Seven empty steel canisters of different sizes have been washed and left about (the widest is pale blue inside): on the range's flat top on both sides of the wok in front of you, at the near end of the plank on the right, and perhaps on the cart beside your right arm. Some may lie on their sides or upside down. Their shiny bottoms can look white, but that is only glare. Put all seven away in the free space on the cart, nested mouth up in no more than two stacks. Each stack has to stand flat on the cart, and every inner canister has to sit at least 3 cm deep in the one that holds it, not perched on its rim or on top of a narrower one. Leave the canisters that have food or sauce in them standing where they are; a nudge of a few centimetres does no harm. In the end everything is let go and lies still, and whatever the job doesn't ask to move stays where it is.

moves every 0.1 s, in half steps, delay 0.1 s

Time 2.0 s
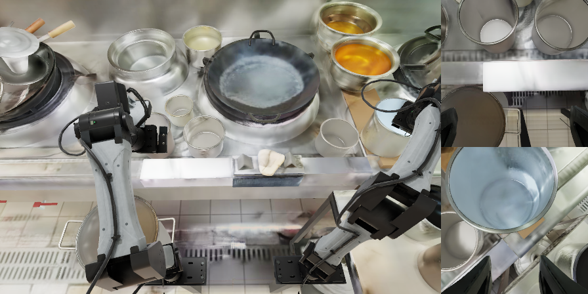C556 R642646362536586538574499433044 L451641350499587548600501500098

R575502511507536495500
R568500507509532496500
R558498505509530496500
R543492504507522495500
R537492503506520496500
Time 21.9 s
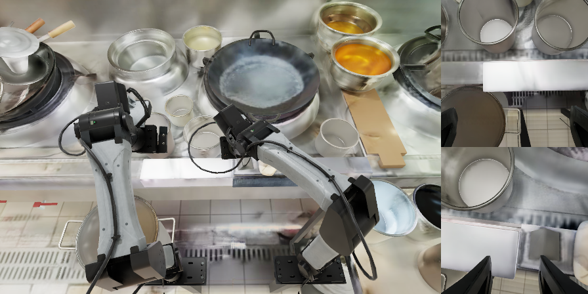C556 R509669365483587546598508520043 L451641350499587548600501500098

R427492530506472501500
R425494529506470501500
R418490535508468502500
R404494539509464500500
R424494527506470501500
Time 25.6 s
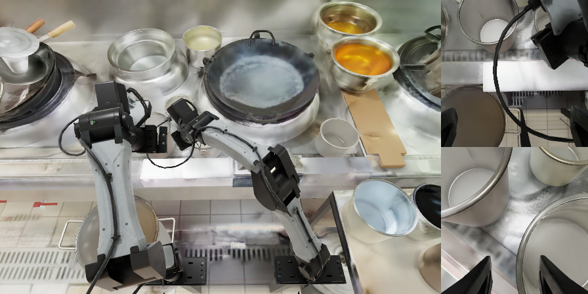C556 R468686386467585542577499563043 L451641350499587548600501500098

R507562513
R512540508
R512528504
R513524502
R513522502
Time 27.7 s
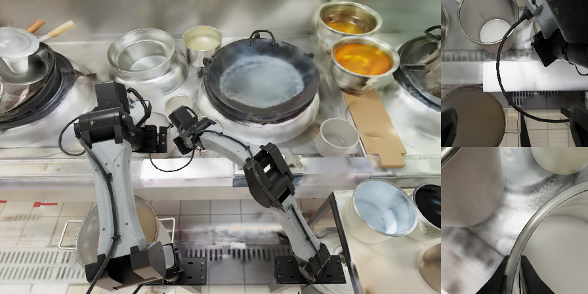C556 R469694387470587539578498563011 L451641350499587548600501500098

R496444500
R492432503506500505490
R489422508509500509490
R487424516513502509490
R486428520515502510490
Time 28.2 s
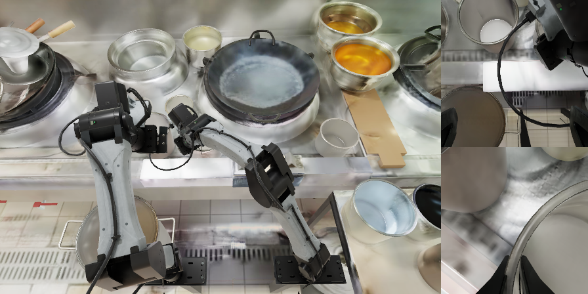C556 R470692384471590534577500564011 L451641350499587548600501500098

R487436521516502508490
R491442518514502507490
R491444518514504507490
R491442518514504507490
R492448516514504507490
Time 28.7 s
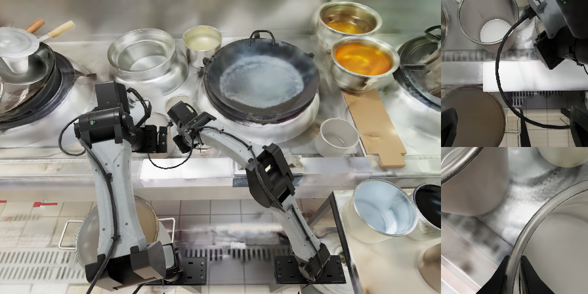C556 R469689385469588535577501564011 L451641350499587548600501500098

R498462513512504504490
R502472510508502502490
R501474507507502504490
R497474505505502503490
R499478502
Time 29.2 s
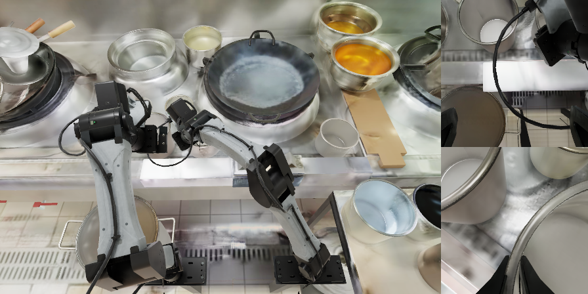C556 R469687387470587539578499563011 L451641350499587548600501500098

R500480500
R503490499
R502492496
R502492496
R502492496
R501494498
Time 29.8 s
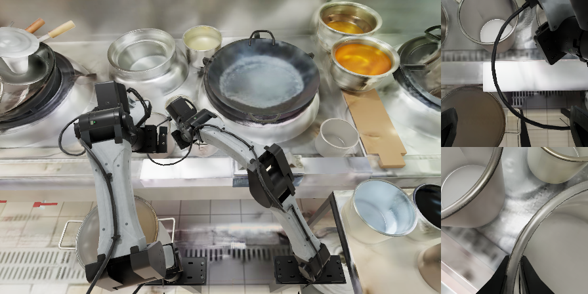C556 R469685387469586540578499563010 L451641350499587548600501500098

hold
hold
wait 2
R508478493499504502490 L486510515501490503500
R516452486497512501490 L469520531503482504500
R526426479498518504490 L457532541502474505500
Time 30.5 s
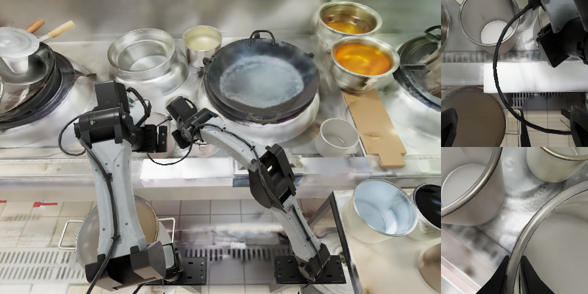C556 R471684385472588538579499561010 L449640352497586551600503502098

R524404483503522508490 L450544538496470504500
R525398481504524509490 L446546536496468504500
R530410477504526506490 L449540530496468504500
R535426471500528504490 L454536524497470505500
R540438469498530504490 L457534523497472505500
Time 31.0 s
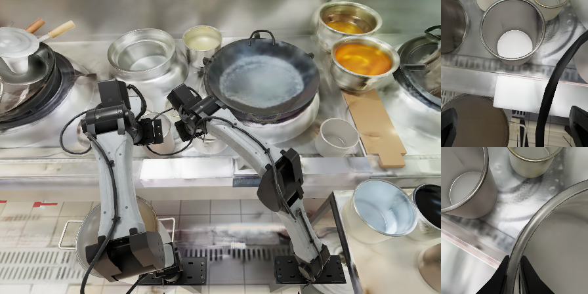C556 R478665380475588542587501549010 L442647360487585551598505517098

R528460480499524502490 L466526514496478503500
R533464479499526502490 L468526511496480503500
R545470473497528501490 L470526512498482504500
R559468462496530500490 L467528512498480504500
R545478473497524501490 L473526509496484503500
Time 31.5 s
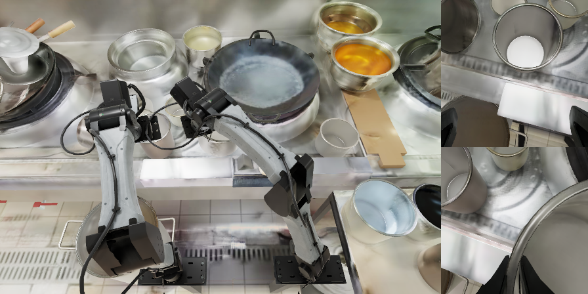C556 R487654373480587544594505534010 L438649364480584550596506527098

R553496471495524497490 L471526508496484503500
R559518467492526494490 L470526510499484502500
R573528461487530491490 L469528513498482504500
R559526471489526490490 L474526507496484503500
R561522472493526492490 L474526507496484503460
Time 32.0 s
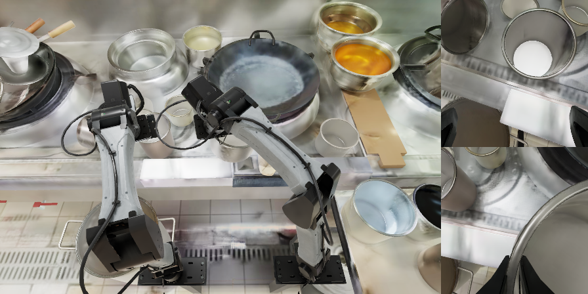C556 R498647365484588545598507520010 L434652366476584549594507534098

R566528471493526492490 L471526508497484501460
R579534463489528490490 L468530511499482502467
R564532476491524491490 L471528508496484503485
R569534479491524491490 L474528507496484503493
R572540476489524490490 L471526508498482504500
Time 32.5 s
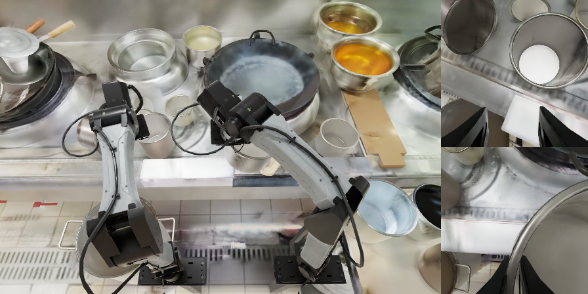C556 R510645357489588547599509507010 L431655369472583548591508540045

R582542470487526489490 L469528509498482504500
R564538479490522488490 L473528504496484503500
R567538478490522488490 L473528504496484503500
R571544475488522487490 L470528505498482504500
R585548469487524487490 L468530506498480504500
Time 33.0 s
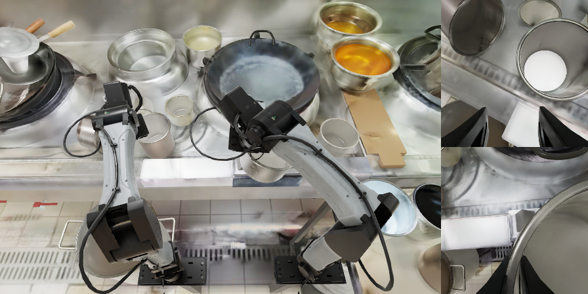C556 R523645350494589546599510494010 L428657371467582547588508547045

R565542477488518487490 L472528502496484503500
R565540477488518487490 L472530502497484501500
R568544476486518488490 L470528505499482502500
R581548469482520487490 L468532506498480504500
R561544477484516487490 L472530502496484503500
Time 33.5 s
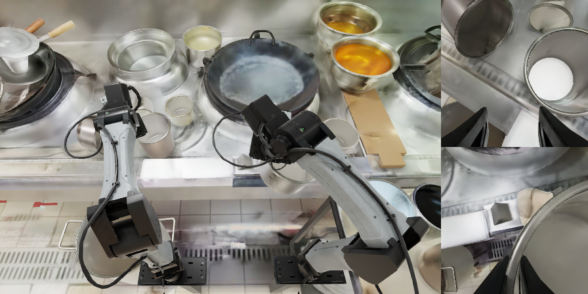C556 R538645343499589545598510482010 L424660373463581546584508553045

R559544476486514488490 L471530499496484503500
R563546473484516487490 L470528501498482504500
R577548467482518487490 L469530504498480504500
R556542477484512487490 L473530500496484503500
R555542476483510489490 L471530499496484503500
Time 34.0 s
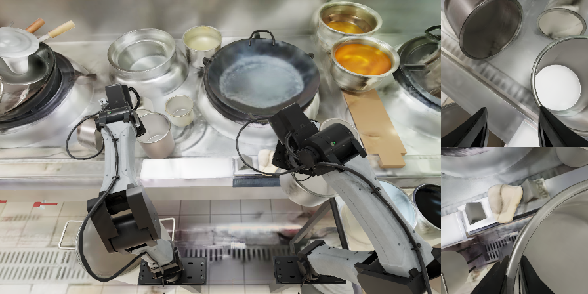C556 R552645336505589546595510470010 L421663375459580543580509559045

R560546474479510487490 L469528500498482504500
R572548467478510487490 L468532502498480504500
R549544478479504487490 L474530498496484503500
R547542477479502489490 L472530497496484503500
R553546475476504490490 L468530497498482504500
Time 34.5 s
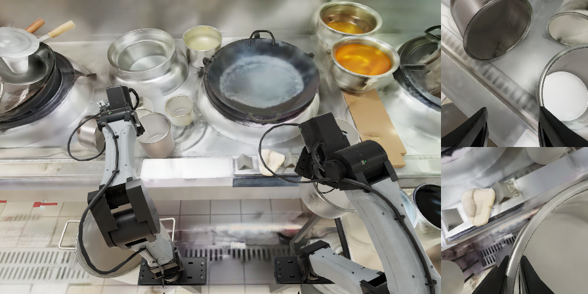C556 R564645329510588546592510461010 L418666376455579541576509565045

R562546471474506489490 L467532499500480504500
R565544468475504492490 L465538498498478504500
R565542468475502492490 L463538497498476504500
R547544477474496494490 L466534496498480504500
R545544478475492496490 L464536495497478505500
